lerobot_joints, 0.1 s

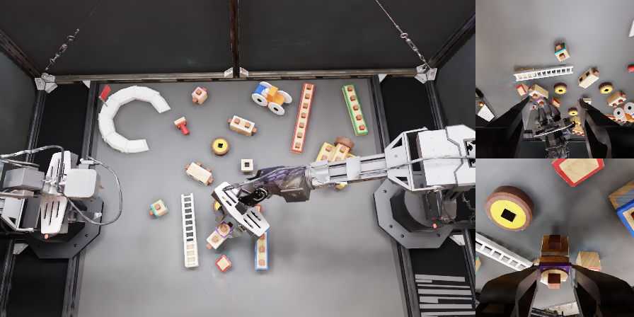R joints -2 22 11 28 41 115, -48 37 64, -30 37 -88, -72 -69 -4, 30. L joints -2 -51 40 1 75 -4, -1 289 236, -1 -44 -90, 100 0 -1, 51. Camera -146 0 925, 31 0 -95, -3 -100 -1
{"right_j1.pos": -2.3, "right_j2.pos": 21.6, "right_j3.pos": 10.9, "right_j4.pos": 27.8, "right_j5.pos": 40.9, "right_j6.pos": 114.5, "right_grip.pos": 54, "left_j1.pos": -2.4, "left_j2.pos": -50.7, "left_j3.pos": 40.2, "left_j4.pos": 1.1, "left_j5.pos": 75.5, "left_j6.pos": -3.9, "left_grip.pos": 91}

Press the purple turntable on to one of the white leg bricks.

{"right_j1.pos": -2.1, "right_j2.pos": 22.5, "right_j3.pos": 11.2, "right_j4.pos": 27.8, "right_j5.pos": 40.4, "right_j6.pos": 114.8, "right_grip.pos": 0, "left_j1.pos": -2.4, "left_j2.pos": -50.7, "left_j3.pos": 40.2, "left_j4.pos": 1.1, "left_j5.pos": 75.5, "left_j6.pos": -3.9, "left_grip.pos": 91}
